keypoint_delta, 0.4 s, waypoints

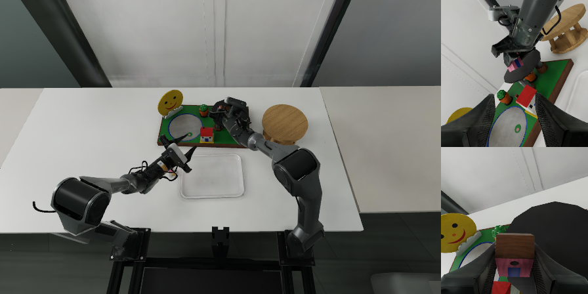R 13 750 624, -27 48 84, 90 43 5, 38. L -116 727 459, 60 14 78, 55 63 -54, 50. Camera 907, 0 86 52, 100 0 0

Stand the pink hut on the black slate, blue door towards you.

R495512516559495523544457518 L500500500502503498498497502
